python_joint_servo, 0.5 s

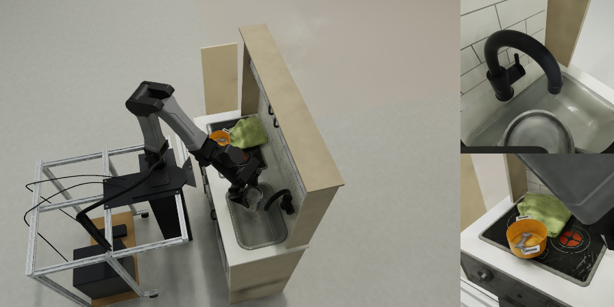R joints -36 90 38 19 7 5, 308 -249 53, 59 -59 -55, -71 -71 0, 62. Camera 103 -773 1135, 14 55 -82, 97 -23 0
arm.servo_j([-0.635, 1.578, 0.657, 0.334, 0.126, 0.082])
arm.gripper.move(0.062)

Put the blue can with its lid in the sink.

arm.servo_j([-0.650, 1.726, 0.596, 0.546, 0.110, 0.069])
arm.gripper.move(0.048)
